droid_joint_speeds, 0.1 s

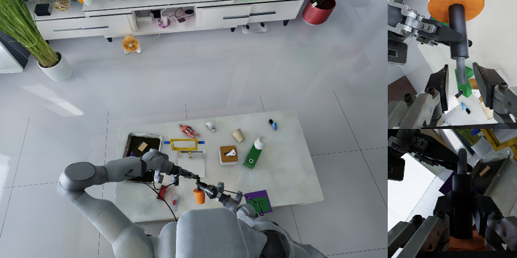R joints -90 45 -1 112 64 7 -22, 292 -3 249, 59 80 -13, 49 -48 -73, 21. L joints -39 -45 109 -107 56 -26 -20, 322 2 273, -16 -76 -63, 42 52 -74, 27. Camera 69 29 1474, 42 -2 -91, -7 -100 -1

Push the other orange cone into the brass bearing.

[0.22, 0.16, -0.05, -0.10, 0.09, -0.39, 0.30, 1.00, -0.31, 0.31, 0.09, -0.03, 0.17, -0.32, -0.23, 0.73]
